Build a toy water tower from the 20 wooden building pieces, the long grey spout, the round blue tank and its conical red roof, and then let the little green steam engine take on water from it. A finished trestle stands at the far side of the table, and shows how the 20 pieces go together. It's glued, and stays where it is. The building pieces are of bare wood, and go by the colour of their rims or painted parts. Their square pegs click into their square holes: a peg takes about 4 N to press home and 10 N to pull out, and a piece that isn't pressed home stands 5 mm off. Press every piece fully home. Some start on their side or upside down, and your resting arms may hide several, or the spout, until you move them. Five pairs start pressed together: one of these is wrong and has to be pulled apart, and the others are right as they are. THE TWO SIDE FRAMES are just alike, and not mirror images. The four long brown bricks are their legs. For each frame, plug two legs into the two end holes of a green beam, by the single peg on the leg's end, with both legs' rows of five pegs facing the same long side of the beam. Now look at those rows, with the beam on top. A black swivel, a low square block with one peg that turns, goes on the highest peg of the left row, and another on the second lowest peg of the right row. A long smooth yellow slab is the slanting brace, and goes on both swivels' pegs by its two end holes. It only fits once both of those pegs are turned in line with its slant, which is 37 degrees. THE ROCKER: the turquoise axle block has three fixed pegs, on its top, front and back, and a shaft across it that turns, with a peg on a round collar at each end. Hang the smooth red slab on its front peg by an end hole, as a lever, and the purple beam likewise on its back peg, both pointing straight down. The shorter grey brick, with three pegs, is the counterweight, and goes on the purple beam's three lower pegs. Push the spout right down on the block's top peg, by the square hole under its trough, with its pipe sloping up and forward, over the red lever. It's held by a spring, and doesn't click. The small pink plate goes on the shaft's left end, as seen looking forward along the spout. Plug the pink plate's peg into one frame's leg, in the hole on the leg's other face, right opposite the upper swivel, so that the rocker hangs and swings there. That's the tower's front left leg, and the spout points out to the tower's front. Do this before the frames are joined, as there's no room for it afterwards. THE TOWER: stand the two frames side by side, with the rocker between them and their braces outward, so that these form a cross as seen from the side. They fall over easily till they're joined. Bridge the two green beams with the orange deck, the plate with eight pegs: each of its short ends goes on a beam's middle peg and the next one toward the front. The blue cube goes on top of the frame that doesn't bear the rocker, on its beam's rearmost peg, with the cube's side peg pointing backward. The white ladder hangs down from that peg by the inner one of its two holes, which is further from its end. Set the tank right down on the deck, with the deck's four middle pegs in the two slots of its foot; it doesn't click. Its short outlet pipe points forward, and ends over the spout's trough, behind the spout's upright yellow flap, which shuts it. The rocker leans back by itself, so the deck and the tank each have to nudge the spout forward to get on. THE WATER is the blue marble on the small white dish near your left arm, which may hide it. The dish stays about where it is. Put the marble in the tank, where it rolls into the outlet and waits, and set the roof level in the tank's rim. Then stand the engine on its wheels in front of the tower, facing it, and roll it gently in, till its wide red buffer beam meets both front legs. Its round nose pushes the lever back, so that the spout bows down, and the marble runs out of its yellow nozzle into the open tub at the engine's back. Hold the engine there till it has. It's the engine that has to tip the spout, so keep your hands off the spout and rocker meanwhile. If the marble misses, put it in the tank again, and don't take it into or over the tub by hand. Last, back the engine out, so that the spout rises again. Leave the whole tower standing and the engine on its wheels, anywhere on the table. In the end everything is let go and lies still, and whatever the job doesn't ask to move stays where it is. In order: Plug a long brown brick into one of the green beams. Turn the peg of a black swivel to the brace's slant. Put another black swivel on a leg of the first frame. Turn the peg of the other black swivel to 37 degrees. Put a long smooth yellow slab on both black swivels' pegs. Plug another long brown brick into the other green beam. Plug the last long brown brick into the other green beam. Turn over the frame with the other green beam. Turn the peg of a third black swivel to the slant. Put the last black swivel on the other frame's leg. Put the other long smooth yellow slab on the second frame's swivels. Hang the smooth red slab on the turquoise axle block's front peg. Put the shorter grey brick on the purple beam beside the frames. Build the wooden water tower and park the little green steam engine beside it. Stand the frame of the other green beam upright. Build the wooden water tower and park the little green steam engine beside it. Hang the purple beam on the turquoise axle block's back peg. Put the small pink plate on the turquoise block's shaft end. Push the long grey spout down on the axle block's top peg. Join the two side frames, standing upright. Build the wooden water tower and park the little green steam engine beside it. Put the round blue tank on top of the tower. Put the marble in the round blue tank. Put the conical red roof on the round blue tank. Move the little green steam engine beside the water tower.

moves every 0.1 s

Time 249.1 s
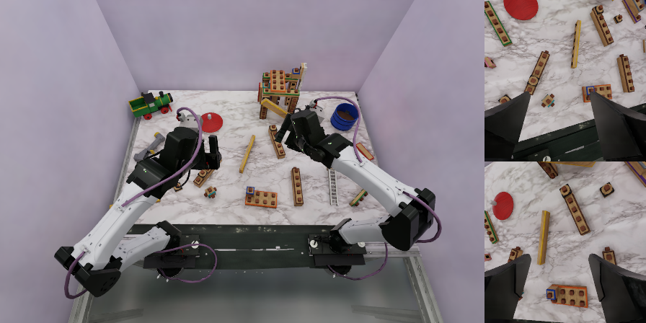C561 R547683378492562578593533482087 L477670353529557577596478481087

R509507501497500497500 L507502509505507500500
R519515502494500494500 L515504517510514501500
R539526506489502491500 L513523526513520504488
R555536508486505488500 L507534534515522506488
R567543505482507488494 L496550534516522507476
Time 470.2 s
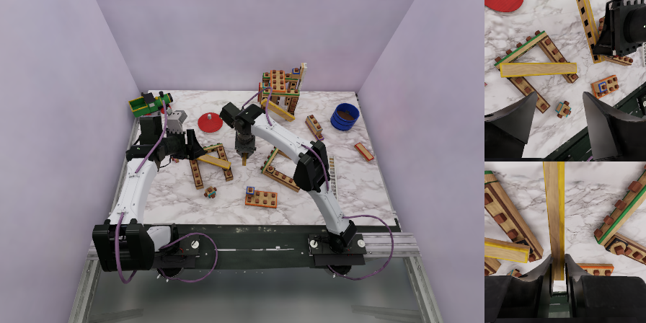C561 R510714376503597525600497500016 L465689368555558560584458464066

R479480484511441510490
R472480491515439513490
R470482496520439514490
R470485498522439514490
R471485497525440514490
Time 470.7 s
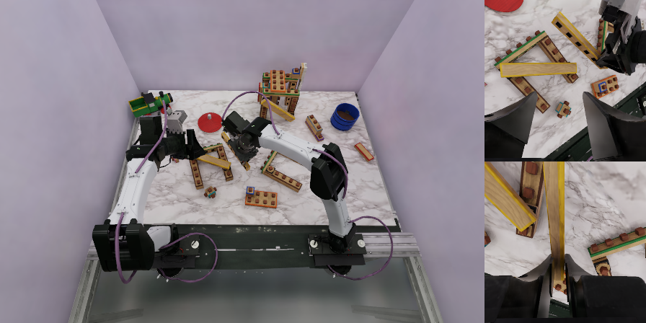C561 R507714370479594528578498563016 L465689368555558560584458464066

R469481498528440515490
R469478497532441515490
R468474496534442516490
R469472494537443516490
R469469492539444516490
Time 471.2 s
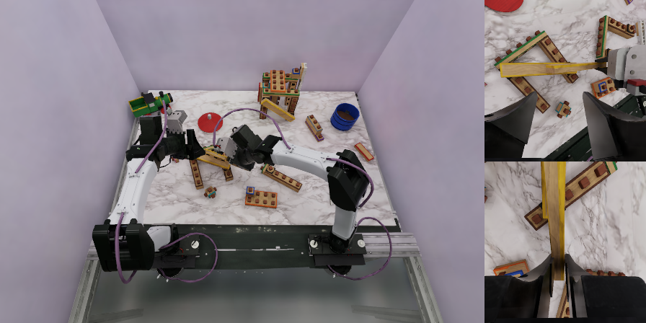C561 R504715367454584530524479595016 L465689368555558560584458464066

R472467489542446515490
R472465486544447516490
R477466481543451515490
R482467478542454515490
R486471477536461514490
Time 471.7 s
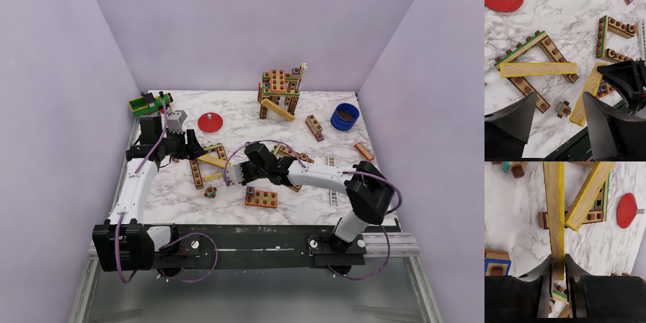C561 R503713359434569529474443578016 L465689368555558560584458464066

R489474477530467513490
R488476482522476512490 L501502497498500500500
R488478486515483511490 L501505493496501500500
R487479490510488510490 L506502483490503499500
R488480492506491510490 L510500474485505498500
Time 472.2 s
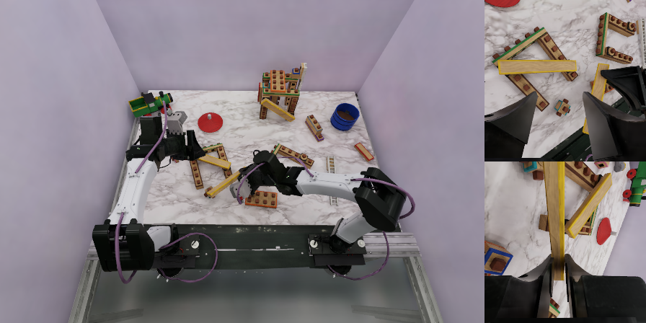C561 R503712356426562526461429558016 L465689366555561557583457466066

R490482492504493510490 L519478471485510497500
R490483491503494509490 L527456473488514496500
R491484491502495509490 L536455476491518495500
R491484491502495509490 L539467476492519494500
R492485493502496508490 L540509471486519495500
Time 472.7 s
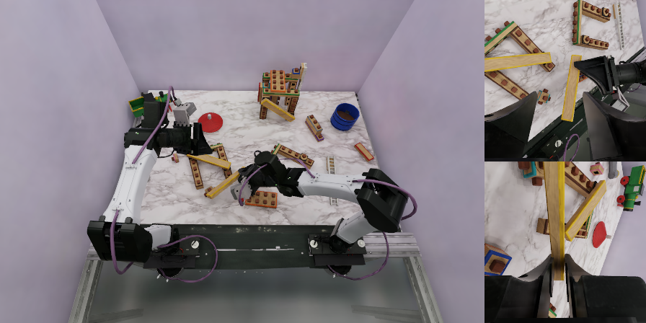C561 R502710354423559525461426556016 L475676361565563542576451458066

R493488496501497506490 L539539468482518496500
R495493499501498504490 L534552466482516497500
R498499500 L528558465482513498500
L521544473487510498500
R502503501 L516531479491508498500
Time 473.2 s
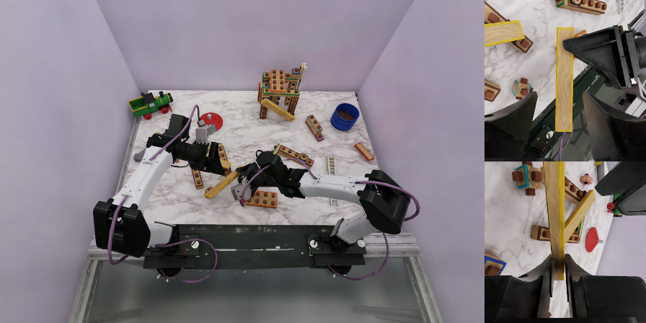C561 R500707353419554523464424553016 L485694349570569517568441457066

R502503501 L511516488495505498500
R502503501 L508508492497503498500
R502503501 L506504494497502498500
R502503501 L505503494497502498500
R501502501 L505504493496502498500
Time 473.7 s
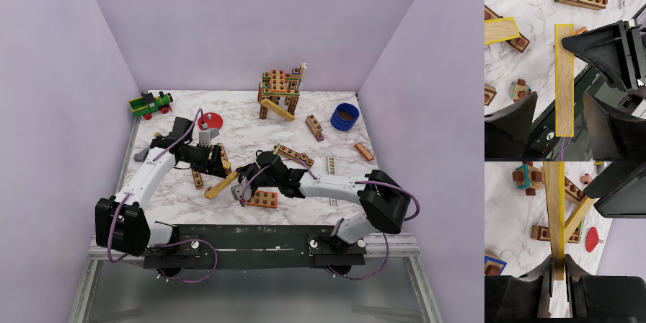C561 R500707353419554523464424554016 L486696348571569515567441456066

R501502501 L504504493496502498500
R501502501 L504504494497501498500
R501502501 L502503495
R501502501 L502500497
R501502501 L501498499
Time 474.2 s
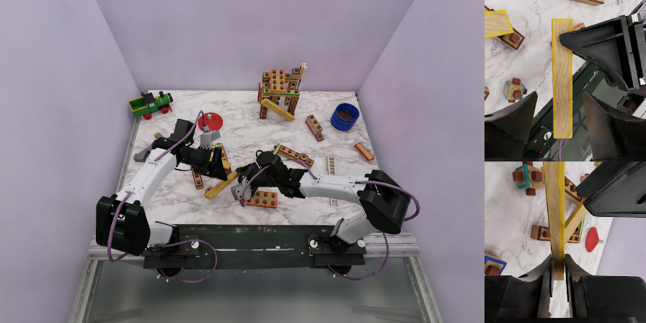C561 R500707353419554523464424553016 L487698346572568512566438457066

R501502501 L500498501
R501502501 L500498501
R501502501 L499498501
R501502501
R501502501
R501502501
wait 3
L509507502502499500500
L517515503503498500500
L520522499501499501500
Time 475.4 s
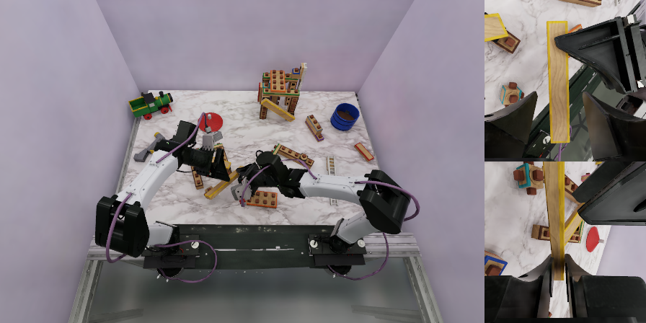C561 R501707353420555523464424554016 L490699345573567511564437456066

L517524496499499502500
L508516501500497503500
L503511505501496503500
L499507506501496503500
L499506506501497503500
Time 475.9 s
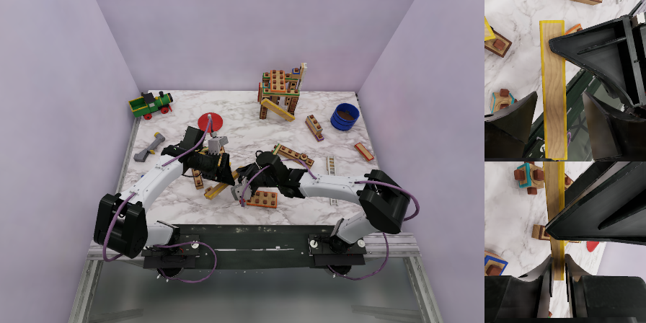C561 R501707353420555523463424554016 L494702344573567511564437456066

L498507503500498503500
L498507503500498503500
L498506502
L499505501
L499503501
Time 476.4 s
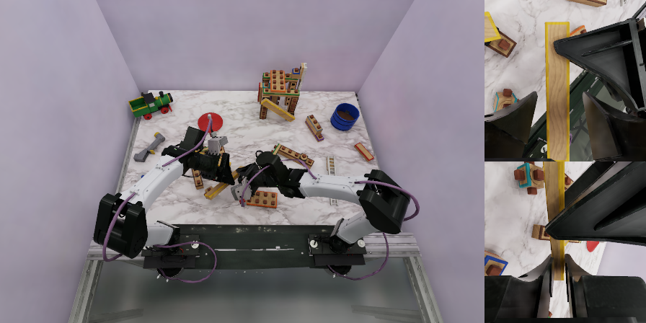C561 R501707353420555523463424554016 L493704345572568513566439457066

L500503500
hold
hold
hold
L500500500499500500460
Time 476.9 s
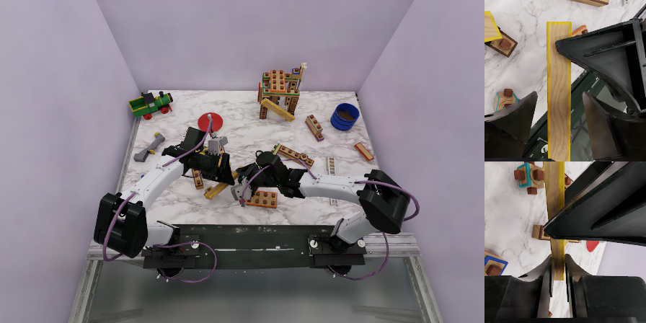C561 R501707353420555523463424554016 L493704345571569513567439457060

L500500500500500500460
L500499500500500500460
L500499500500500500470
L500499500500500500470
L500499500500500500470
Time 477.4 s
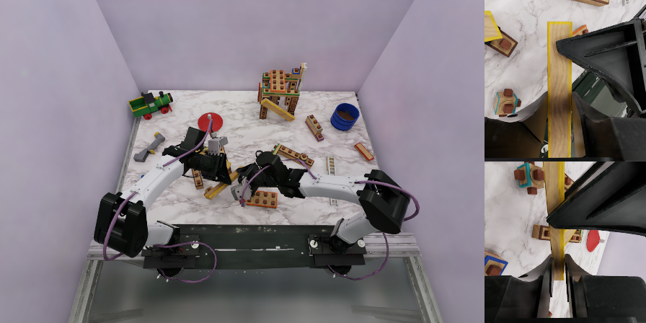C561 R501707353420555523463424554016 L493704345571569513567439457031

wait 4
R500499500500500500535
R500499500500500500535
R500499500500500500532
hold
hold
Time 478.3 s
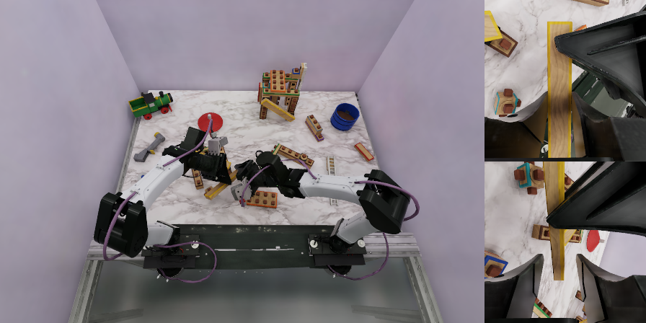C561 R501707353420555523463424554050 L493704345571569513567439457031

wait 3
R517503495494506496500
R534506490489512492500 L500500500
R556495482482526493500 L499501502501499501490
R572483476477538497500 L498502504
R584480469474549501500 L505501510505500504490
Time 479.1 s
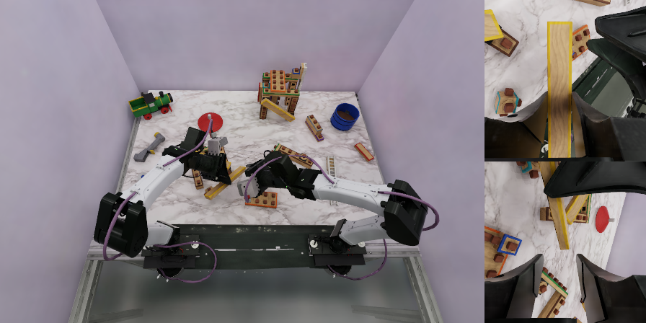C561 R513700351427559533476432569050 L493705345570570513568440457031

R589487462471554503500 L512500516508502506490
R588500463470553506500 L532495524513507509490
R588509469470552508500 L549489534518510509490
R585516488472550509500 L568484536523514509490
R581518503473548510500 L577484535526515508490
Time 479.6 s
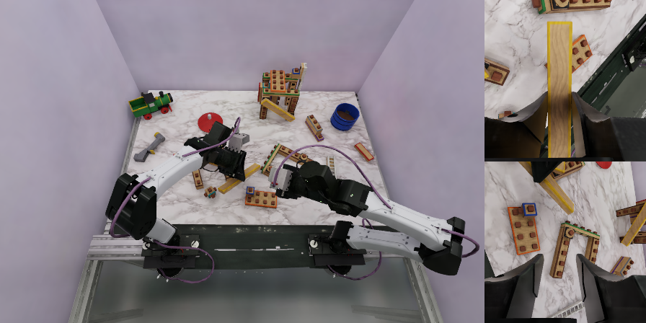C561 R541689341440559554531455584050 L509704350564576511566454441031

R582524524474548510500 L581488535528516507490
R581528533475547511500 L582491537530517505490
R579527529478543514500 L577498547530517505490
R575523522481539517500 L573503555530516505490
R568519513486534518500 L566507559528514503490
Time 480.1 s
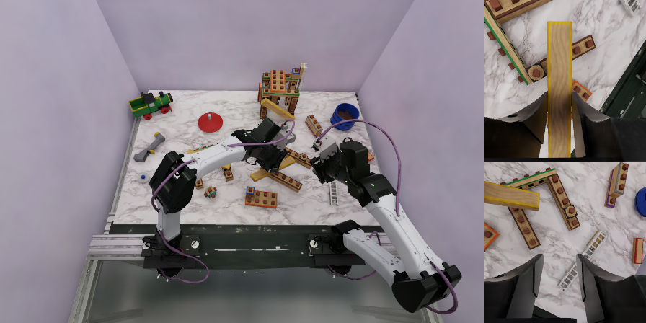C561 R578692356475565572584478549050 L540706361561578517551479417031

R562516506489531519500 L560510558526513502490
R548513500493524517500 L549512547522511501490
R538510497495520515500 L543513539519509499490
R521509496496512511500 L526515524513506499490
R509509496497506509500 L514516514509504499490
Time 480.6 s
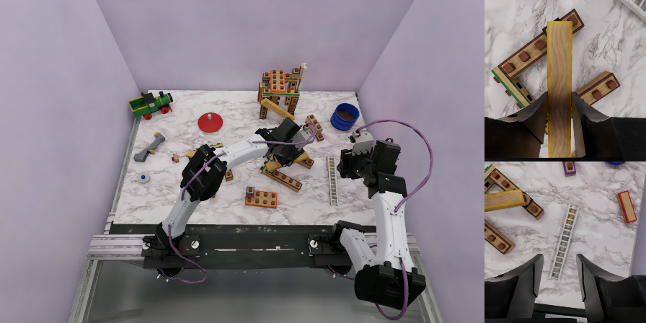C561 R600693357492566575598493517050 L555717373560577523541495409031

R499508496497502507500 L507506511507502498490
R496507497498500506500 L505501509506501498490
R496507497498500505500 L503503507504500499490
R496507497498500504500 L502504506504500499490
R496507497498500504500 L502504505503500500490
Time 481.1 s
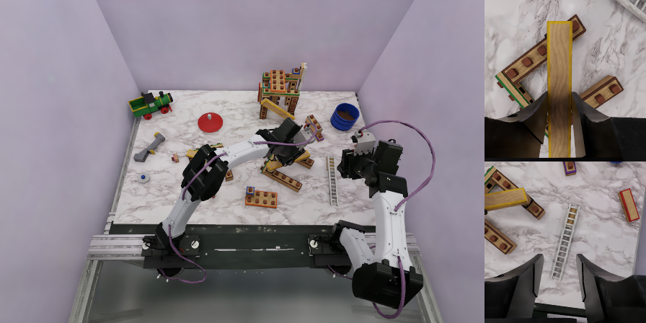C561 R600693357490565575599495517050 L556717375561575524540497408031

R496507497498500504500 L502504505503500499490
R497507497498500503500 L502504504
R498507498498500502500 L501503503
R498507498 L500502502
R499506498
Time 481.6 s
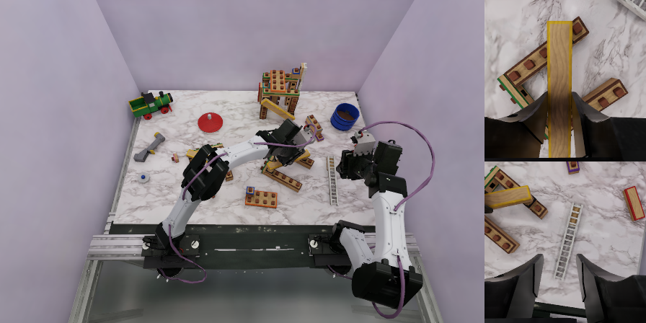C561 R599695357489566574599498517050 L557718376562574526540499408031

R500503499
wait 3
L500501500
L500502500
L500503500
L500503500
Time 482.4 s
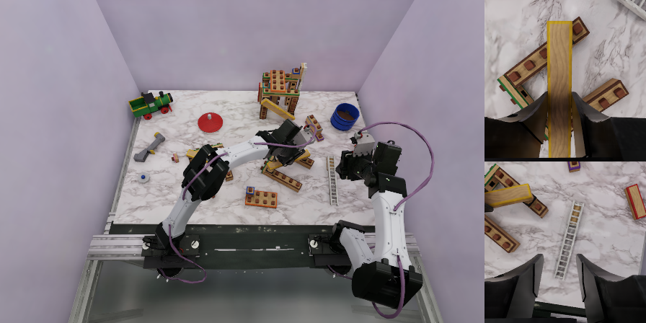C561 R599695356489566574599499517050 L557718376562574526540499408031

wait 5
L501499500
L500501500
L500502500
L499503500
L499504499
L499503499
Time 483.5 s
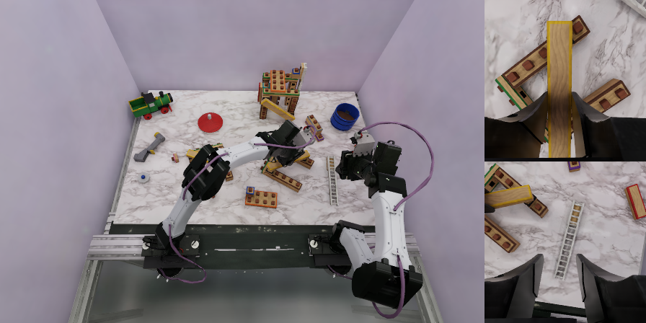C561 R599695356488566574599499517050 L557720376562574526540499408031

hold
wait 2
L492514495497500505490
L485529490494500509490
L471550480489499516490
L458570471484499524490
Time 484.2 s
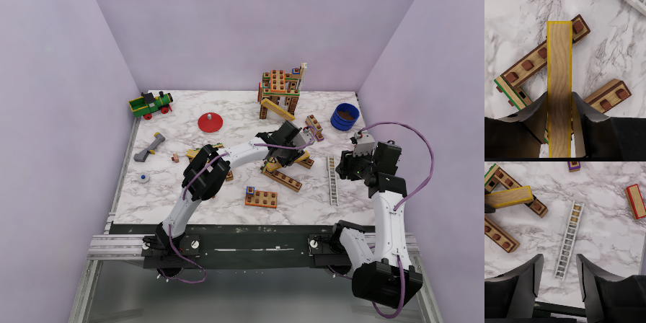C561 R599695356488566574599499517050 L557720376562574526539500408031

L448585464480499529490
L440598457476499533490
L440597457476499533490
L442587457477498531490
L447586460478498529490
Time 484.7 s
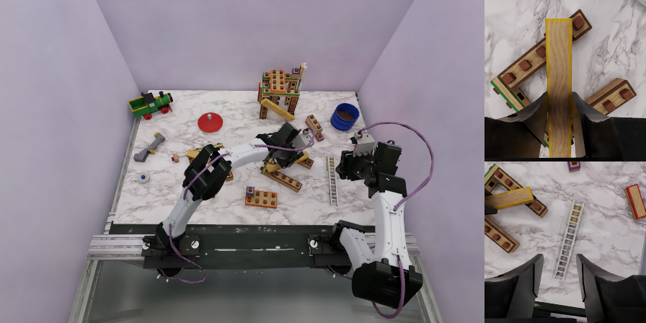C561 R599695356488566574599499517050 L557723375561575526539500408031

L451584463480498527490
L467561475486499518490
L484538487491499510490
L494515494496499504490
L503493501500499498490
L502495501
L501496501
L501496500
L501496500
L501496500
L501496500
L501496500
L501496500
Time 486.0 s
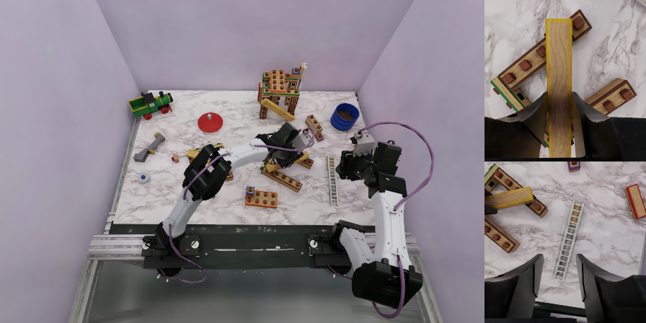C561 R599695356489566574599499517050 L557723375561575526539500408031

L501496500
L501496500
L501496500
L501496500
L501497500
L501496500
L501497500
L501497500
L501497500
L501497500
L501497500
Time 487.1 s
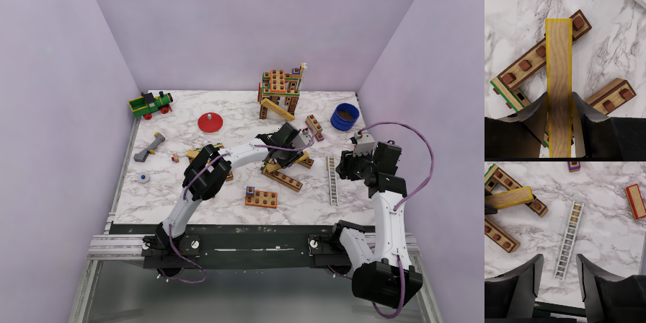C561 R599695356489566574599499517050 L557723376561575526540499408031

L501497500
L501497500
L501497501
L501498501
L501498501
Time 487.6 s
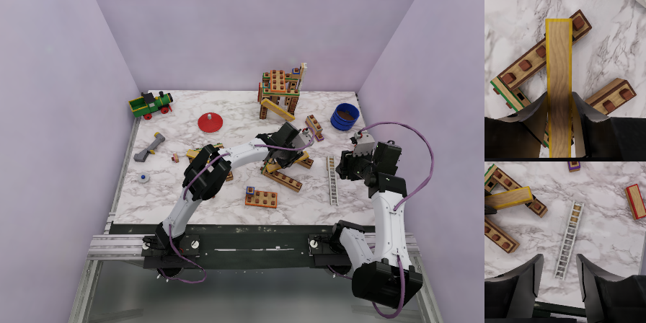C561 R599695356489566574599499517050 L556722375561575526540499408031

L502498501
L502498501
L502498501501501499536
L502498501501501499536
L501498501501501499533
hold
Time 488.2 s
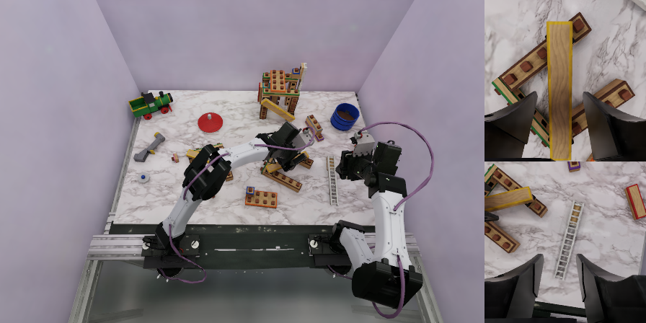C561 R599695356489566574599499517050 L557722376561575526540499408066

hold
hold
hold
hold
L499501499
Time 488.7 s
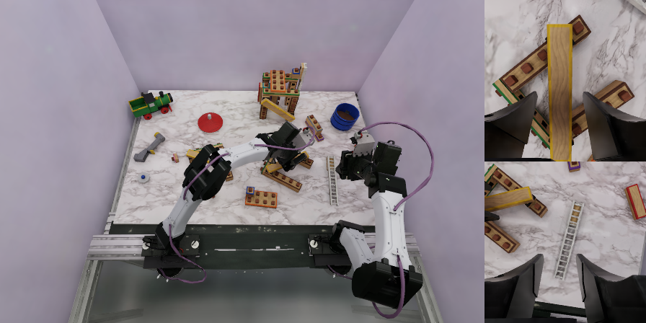C561 R599695356489566574599499517050 L557721376562574526540499408066

L498502499
L498501499
L498502499
L498502499
L498502499
L498501499
L498502499
L498502499
L498501499
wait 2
